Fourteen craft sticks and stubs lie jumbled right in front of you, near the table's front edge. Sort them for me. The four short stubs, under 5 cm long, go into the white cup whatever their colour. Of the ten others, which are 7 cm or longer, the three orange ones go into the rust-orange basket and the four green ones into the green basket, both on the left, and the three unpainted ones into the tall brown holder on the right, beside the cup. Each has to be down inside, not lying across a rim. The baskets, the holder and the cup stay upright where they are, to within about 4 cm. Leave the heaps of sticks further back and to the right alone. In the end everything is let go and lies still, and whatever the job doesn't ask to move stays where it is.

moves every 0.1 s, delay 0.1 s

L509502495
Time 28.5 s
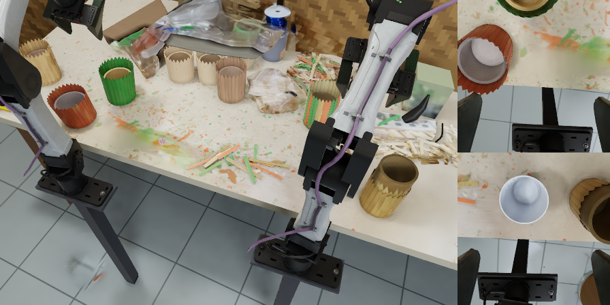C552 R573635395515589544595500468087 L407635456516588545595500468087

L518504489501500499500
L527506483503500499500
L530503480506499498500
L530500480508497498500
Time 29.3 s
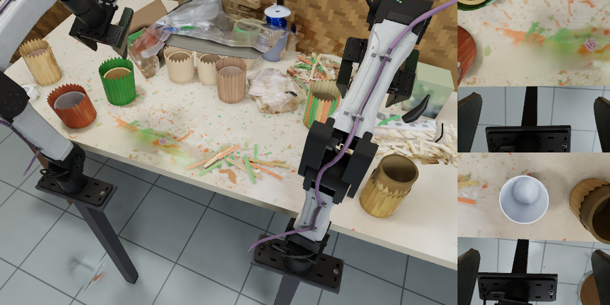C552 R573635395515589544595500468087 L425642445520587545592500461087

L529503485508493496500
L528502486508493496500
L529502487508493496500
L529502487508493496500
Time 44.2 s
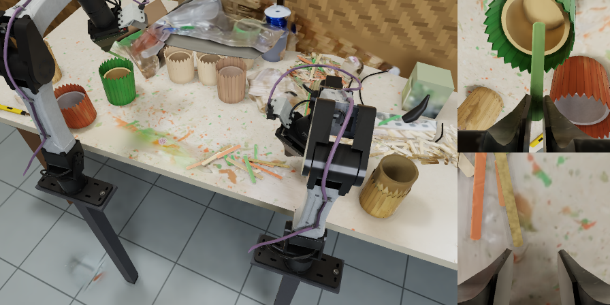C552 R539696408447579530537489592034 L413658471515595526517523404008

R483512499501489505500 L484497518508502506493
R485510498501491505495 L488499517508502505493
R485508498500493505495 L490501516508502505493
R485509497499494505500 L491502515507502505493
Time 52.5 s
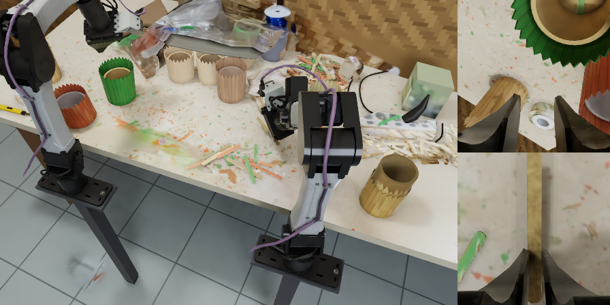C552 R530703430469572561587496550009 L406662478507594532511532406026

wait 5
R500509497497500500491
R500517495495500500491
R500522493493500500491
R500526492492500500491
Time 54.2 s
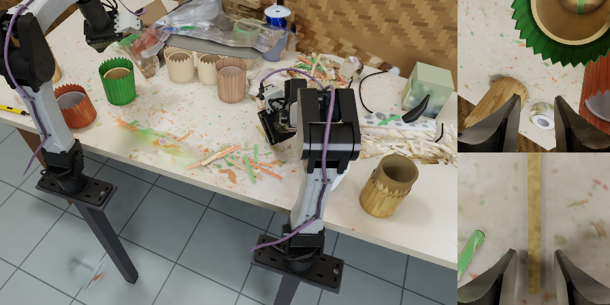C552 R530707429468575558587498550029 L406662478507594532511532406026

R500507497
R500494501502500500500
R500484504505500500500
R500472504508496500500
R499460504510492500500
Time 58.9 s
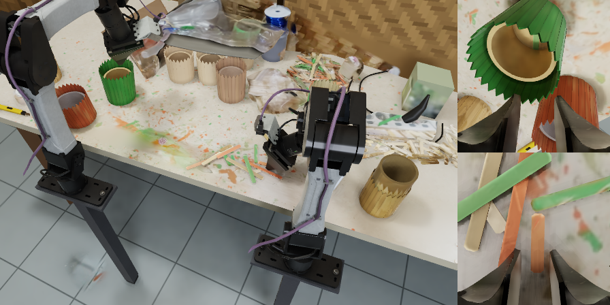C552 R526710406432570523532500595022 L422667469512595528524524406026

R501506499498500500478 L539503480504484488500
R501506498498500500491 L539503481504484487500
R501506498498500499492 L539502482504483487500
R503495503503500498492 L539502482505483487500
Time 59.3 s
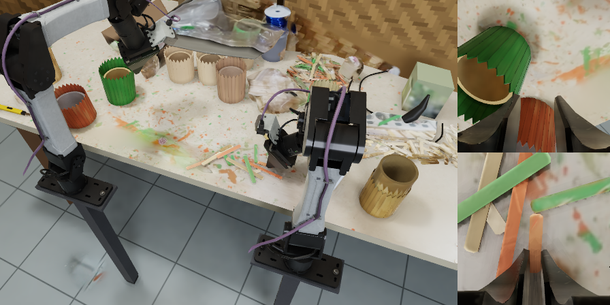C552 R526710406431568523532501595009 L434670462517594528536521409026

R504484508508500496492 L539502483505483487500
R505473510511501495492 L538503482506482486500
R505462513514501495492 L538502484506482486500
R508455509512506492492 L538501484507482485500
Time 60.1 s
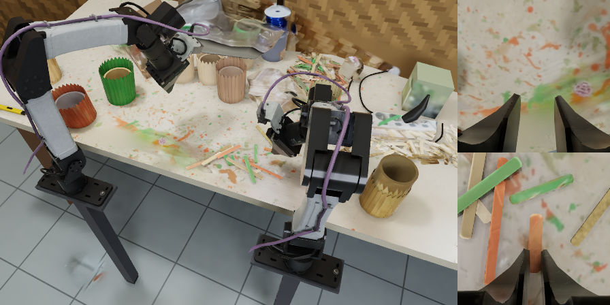C552 R529696408440571537540487591009 L457676449525590537561515422026

R523466494497521488492 L539502487509480484500
R525468493497522488492 L539504486509480485500
R526469492497522488492 L538507486508480486500
R528470492497522488492 L539508487508480486500
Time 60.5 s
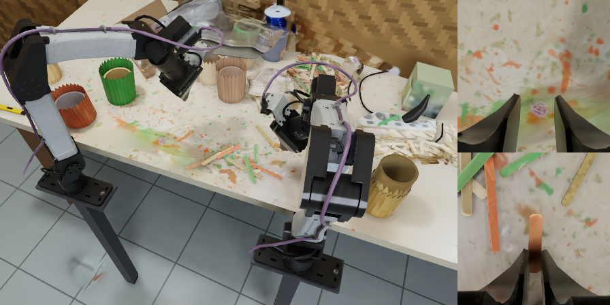C552 R535688405454578543555487583009 L468678443528585545572513432026

R530471492497522487492 L539512488508480486500
R531472491497523487492 L538513487508480487500
R533473490497523488492 L537512487509480487500
R534474489497523488492 L537511487509480487500
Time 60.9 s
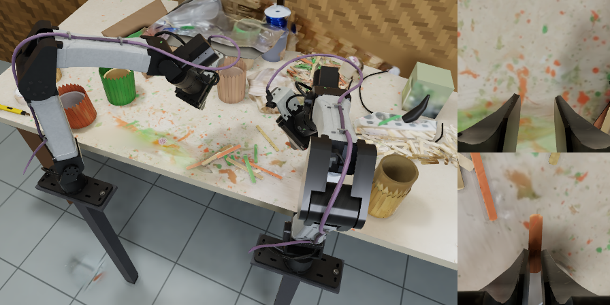C552 R542684402470585543567487573009 L480682437528580554582510443026

R536474489497523488492 L539508488510479486500
R537476489497523488492 L541504488511479485500
R537477488497523488492 L543501489512480485500
R538481487497523488492 L542501488512480485500
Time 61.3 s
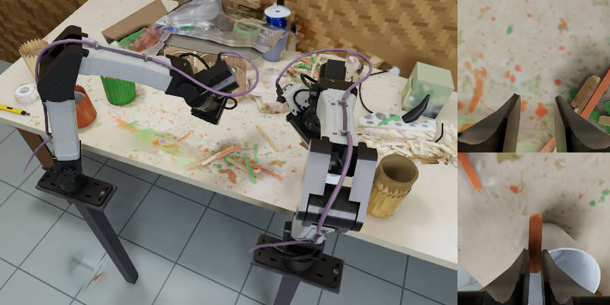C552 R550680399485590541578485560009 L490688430523575562590508457026

R538483487496522489492 L539503488512481486500
R538488487496521489492 L535506487511481488500
R537491488496520490492 L530508486511481490500
R533498489496518491492 L527510485511482492500
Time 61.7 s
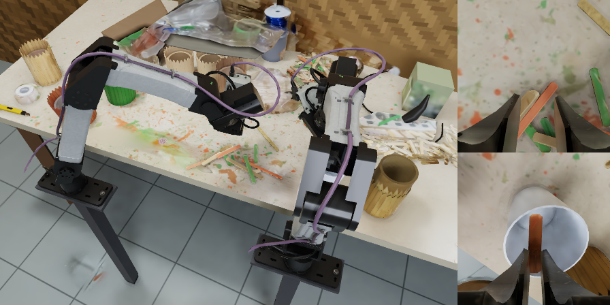C552 R559679395498593537587483546009 L505691425522567571596500471026

R529500492497516491492 L523511485511483494500
R522497496499512492492 L511507490509486496500
R515495498500509493492 L507507492509488497500
R512493499501506494492 L504506494508489499500
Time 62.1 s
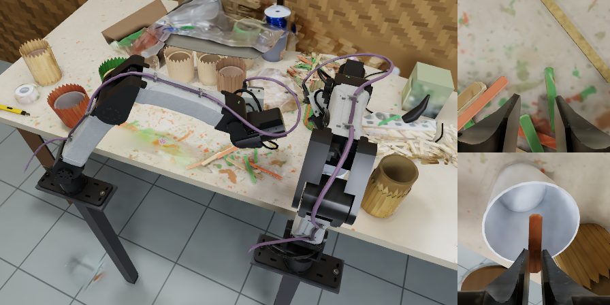C552 R565681392505595531591483537008 L515696420516561577598495483026

R511492500502505494492 L507506493508490499500
R510492501502504495492 L503507492507492500500
R509492501502504495492 L498507493507494501500
R508492501503504496492 L497505495507495502500
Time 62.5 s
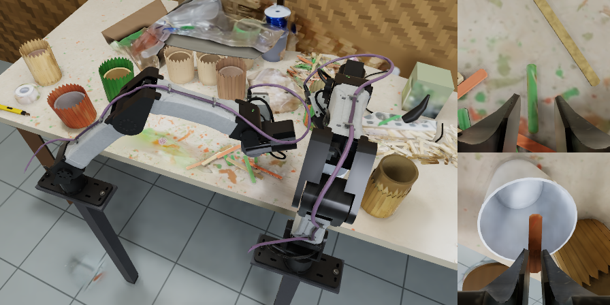C552 R566681392508595530592482535008 L519698418512559580599492491026

R506493502503503496492 L499504496507496501500
R504493503503502497492 L499504495506497502500
R503493504503500498492 L498505495506497502500
R501493505504500499492 L499505495506497502500
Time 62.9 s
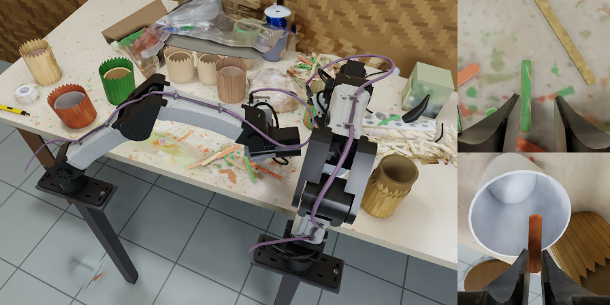C552 R567681391511595529592479532008 L521700417509557581599492494026

R500494504503499499492 L498505495506498502500
R500496503 L496503496506498503500
R500499503 L494501497506499503500
R500500502 L494499498506499503500
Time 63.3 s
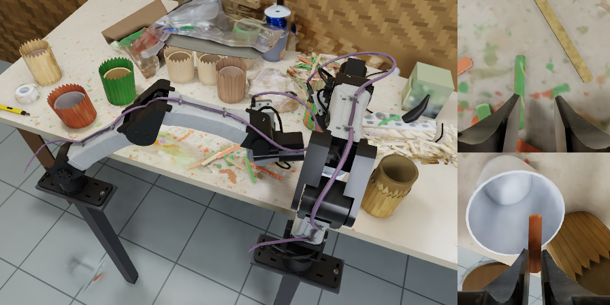C552 R568679392512594531592478532008 L522701416508557582600491496026

L493499498505500503500
L494499497505500503500
L494500497505500502500
L495500498504500502500
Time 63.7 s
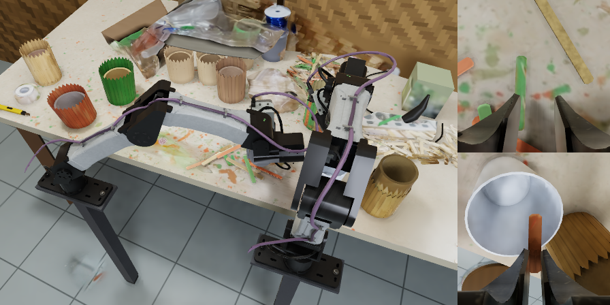C552 R568679392512594532592477532008 L522701416508556583600492496026

L496502499503500502500
L495503501502500502500
L496504502
L497504501
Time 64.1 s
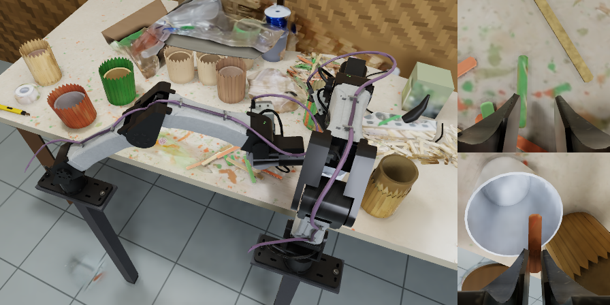C552 R568679392512594532592477532008 L521700415507553585600493496026

L499502500
hold
hold
hold
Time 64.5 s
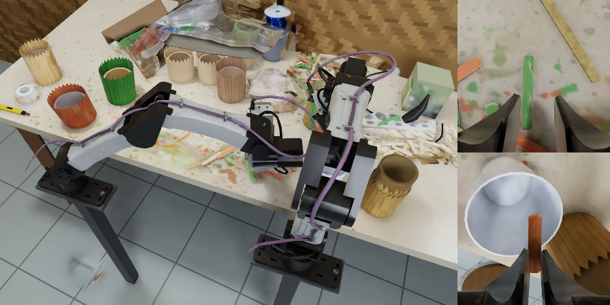C552 R568679392512594532592477532008 L521701416506553585600494496026

hold
hold
R501510499496501502492 L500509499500500502500
R502519498492501504492 L499518497500500504500
R502529496487501505492 L497525498500500505500
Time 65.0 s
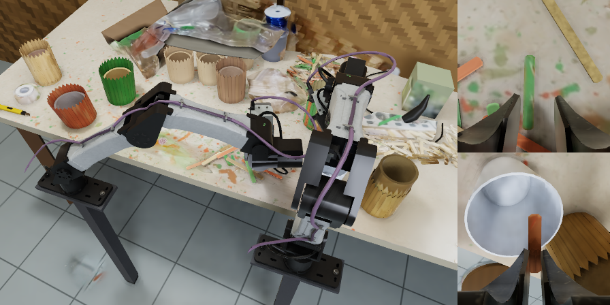C552 R568680392512595530592478532008 L520702416506553585600495496026

R502534495485502506492 L497526498500500506500
R500534493485501506492 L499516498500500503500
R499533492485501506492 L500509498500500502500
R499528491487501505492 L501507498499500501492
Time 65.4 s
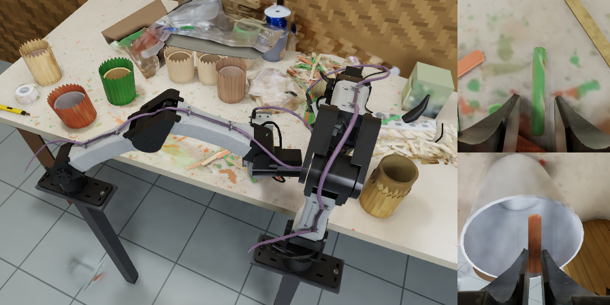C552 R568691391506599515593489534008 L519709416503552585600501496026

R498525490488501505492 L501507497499500501492
R498520491490501504492 L501507497498500501477
R498517490491501503492 L500507497498500501481
R498512491493501503492 L500507497497500501493
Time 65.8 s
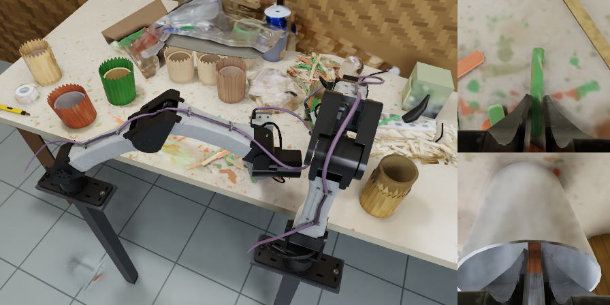C552 R568698391502600505594496535008 L519709416503551586600501496008

R499507492495501502492 L500507497497500501493
R499505492495501502514 L504492497497500497493
R499504492495501502511 L507477497497500494493
R499504491496501502508 L507477497497500494493
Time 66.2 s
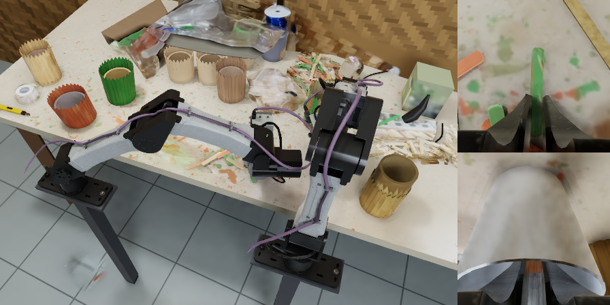C552 R568700391502600503594498535014 L519709416503551586600501496008

R499500492497501501500 L503463499496501494493
R499496492499501500500 L498449503496502494493
R498494493500501500500 L495441505496503494493
R499490495502501499500 L488435510496504494493
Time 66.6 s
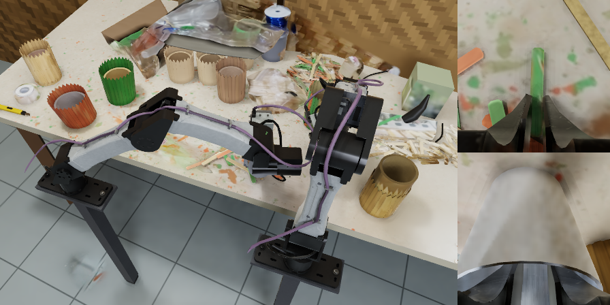C552 R568700391502600502594498535018 L519706415504554584600500495008

R499486496504501499500 L483437514495505495493
R500482497506501498500 L478442520494506496493
R499485496504501498500 L486453519495504495493
R499484496505501498500 L485456519495505495493
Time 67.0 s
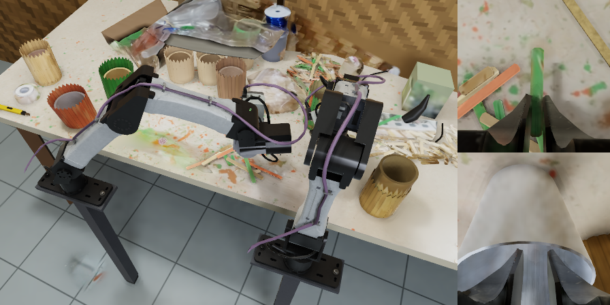C552 R568697392503600507594494535018 L511693417507558581600501491008

R499481496506501498500 L482459518495506496493
R499479496507501497500 L477460518495507497493
R499473496510501496500 L478455521495507495493
R499471496511501496500 L478455521495507494493
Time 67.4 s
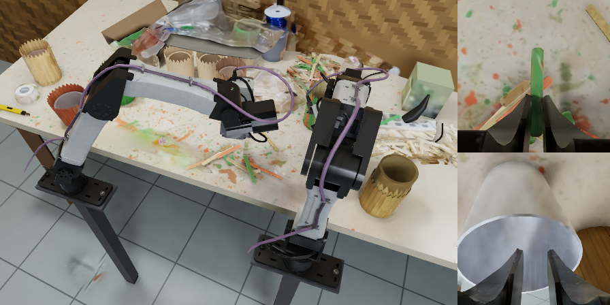C552 R569691393506599515593489534018 L503687422507563577599505487008

R497467497511500498500 L476458521495508495493
R494466497511499501500 L474462521494508495493
R488469501510497504500 L473464521494508496493
R482472505510496506500 L473465521495509496493
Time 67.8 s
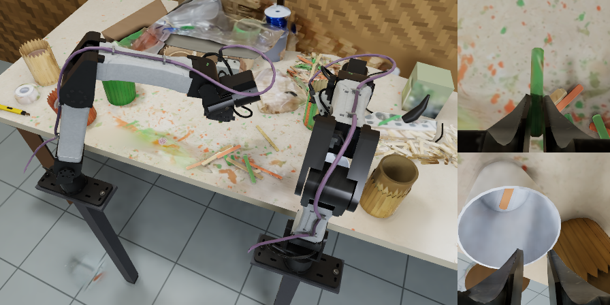C552 R569681394510595529593480532018 L493679429510568572598506482008

R477481509509495508500 L473466521495509496493
R474487510508495508500 L472467520495510496493
R472493512508494509500 L472468521495510496493
R471495514509495509500 L471470520496510496493
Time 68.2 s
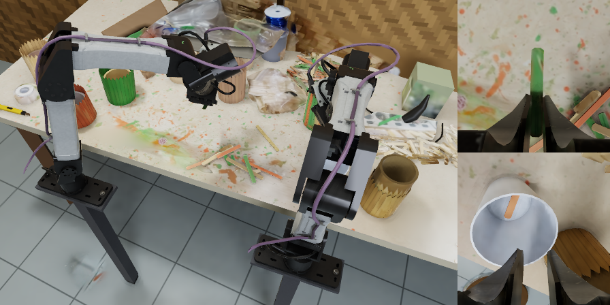C552 R565676398505593537592481535018 L483674435511574567597507476008

R473496516511496509500 L471471520496510496493
R473498518513496509500 L470473519496510497493
R473503518513497509504 L469473519496511497493
R473507517512497510500 L467475517496511498493
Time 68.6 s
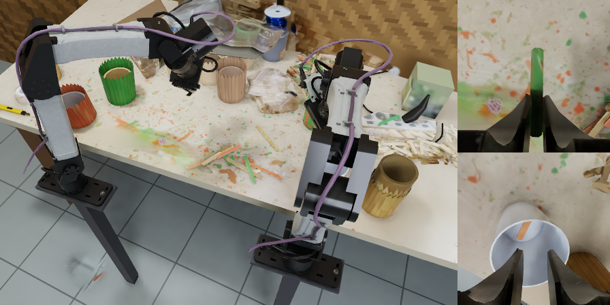C552 R560676402498590544591483538019 L472669443513578561595507471008

R474508519512496510500 L465477516496511499493
R475507520513496510500 L464478515496511500493
R474507520514496510500 L463480514496512501493
R474507519514496510500 L463479514497512500493
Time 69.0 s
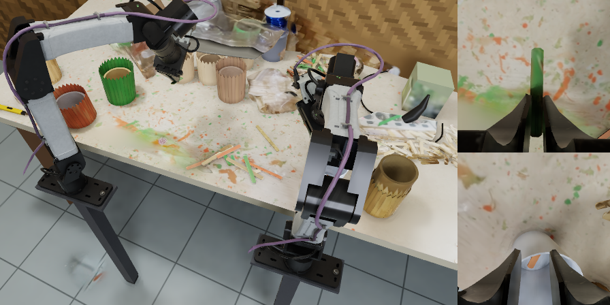C552 R554679407490585551590486540022 L461667450513583555594508466008

R474506519514496510500 L464477514497512500493
R475506520515496510500 L465475515498512499493
R476506520515496510500 L466474515499512499493
R476506520515496510500 L467473517500512498493
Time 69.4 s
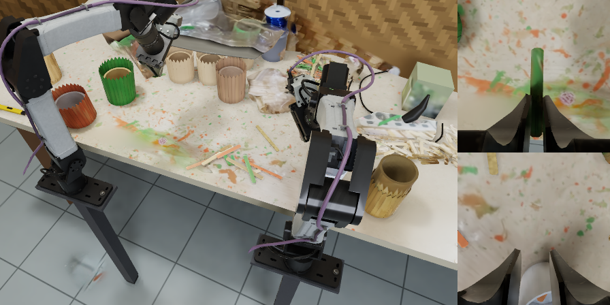C552 R549684411483579558590488542022 L448666456511588547591511460008

R476506521515496510505 L468475517501512498493
R476507521515495511505 L468476517501512498493
R477509520514495511500 L468479518500512499493
R477512519513495511500 L469481519500512499493
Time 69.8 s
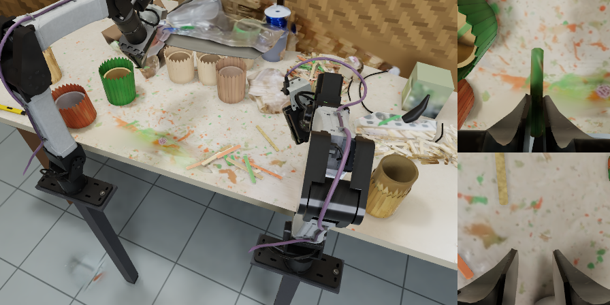C552 R545687416476571566589489544026 L436664462510590542588512454008

R477514518512495511500 L469487520500511500493
R477514517512495511500 L469492518499511501493
R478514516513495510500 L469494518500511501493
R478513516513495510500 L470493519501511501493
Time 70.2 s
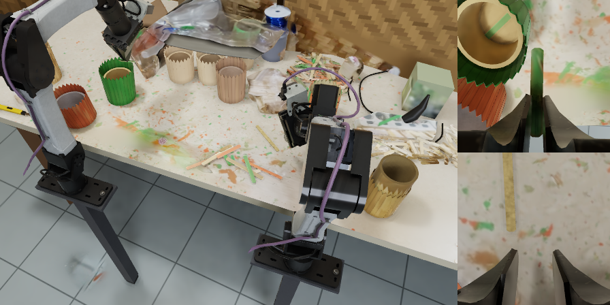C552 R541694420470564571589492545026 L424664469509592537585512449008

R481507512510496508500 L481491514502510499493
R484503511510496507500 L484492514503509499493
R485502510510496507500 L487493512503508498493
R485507506507496507500 L485494513503507498493
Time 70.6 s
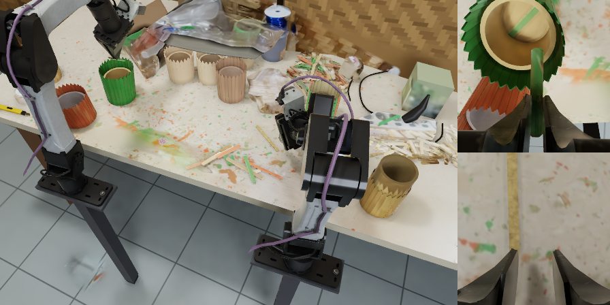C552 R538697423466556575588492547026 L416666473508594534582513444008

R486507503505497507500 L488493512504506498493
R486503502505497506500 L492492511504505498493
R487502501505497505500 L495491510505505498493
R487504500503497505500 L495492510505504497493
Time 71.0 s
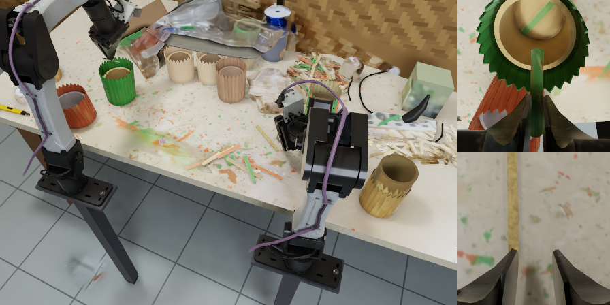C552 R537700425464552577588492547026 L411668475507595532580514441008

R487506499502497505500 L494492509505504497493
R487506498502497505500 L494493509505503497493
R487506497502497505500 L495494509505504497493
R488505497501497504500 L496494509505503497493
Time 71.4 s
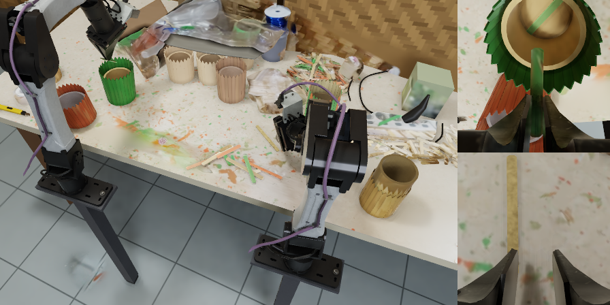C552 R537701426463551578588492547026 L409669476507595531579514440008

R488503496501497504500 L498493509505503497493
R488502496501497504500 L500493508505503497493
R489502496501497504500 L501492508505502496493
R489503495500497504500 L501490507506502496493
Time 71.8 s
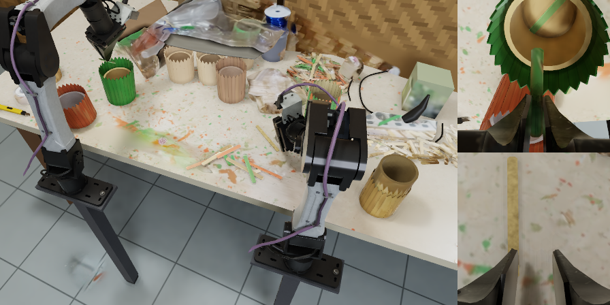C552 R536701427463550578588491547026 L408670476506595530578514439008

R489504494500497504500 L501490507506502496493
R491503495500498504500 L501489507506502496493
R494501497 L502490507506501497493
R497499500 L502490506506501497493
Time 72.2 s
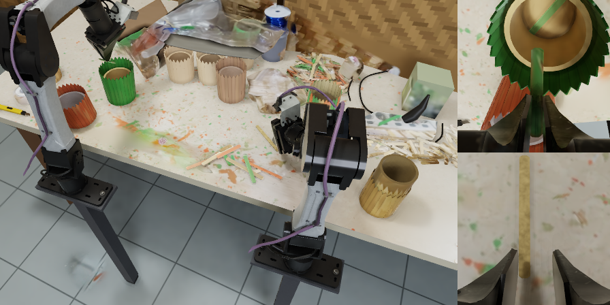C552 R534702425460549577587494549026 L408670477508595530578513438008

L502490505505501498493
L501491503504500499493
L500492501503500499493
L500495501
